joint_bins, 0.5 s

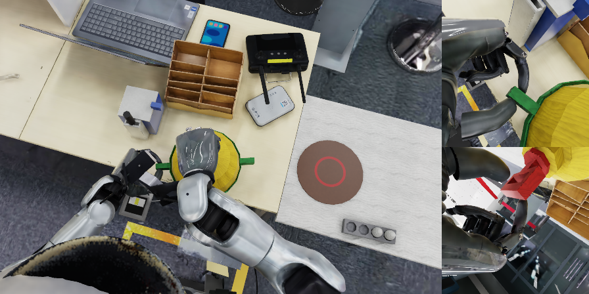R joints -34 3 64 -100 79 49 39, 364 14 231, 43 -30 -85, 77 61 17, 31, tips 67 128 80, 21 159 113, 8 114 53, -11 115 52, -33 111 53. L joints 6 3 -21 -89 -27 8 13, 328 130 85, 28 -82 -50, -95 -33 0, 13, tips 43 -116 87, 16 -133 112, -6 -101 57, -21 -103 55, -45 -99 55. Camera 157 -85 1002, 28 7 -96, 26 -97 0

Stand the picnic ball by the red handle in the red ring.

135 126 99 101 106 132 108 101 128 128 128 128 128 128 128 128 128 128 128 128 128 128 128 128 128 128 128 128 128 128 0 128 128 128 128 128 128 128 128 128 128 128 128 128 128 128
